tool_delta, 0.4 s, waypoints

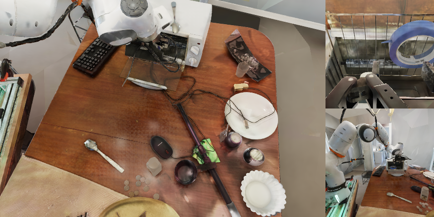R -34 666 640, 13 89 44, -96 0 28, 59. Camera 836, 0 89 45, 100 0 0

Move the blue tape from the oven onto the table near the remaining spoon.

R499500588500497500501
